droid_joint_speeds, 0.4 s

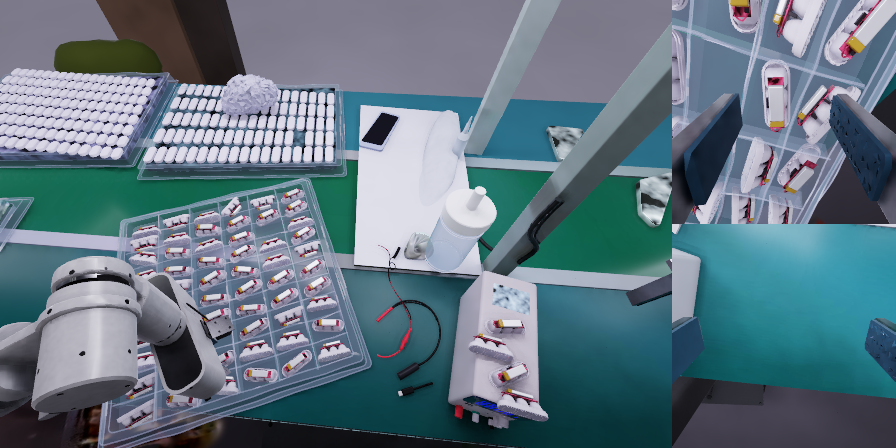R joints -48 57 79 -101 47 131 21, 418 -413 208, 3 3 -100, 1 -100 -3, 94. L joints -116 -75 151 -110 -32 108 -13, 358 280 68, -1 0 -100, -82 -57 1, 51. Camera 254 66 635, 56 1 -83, 1 -100 -1

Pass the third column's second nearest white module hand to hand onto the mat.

[0.00, 0.00, 0.00, 0.00, 0.00, 0.00, 0.00, 0.00, 0.01, 0.00, 0.01, 0.00, 0.01, 0.00, 0.00, 0.48]
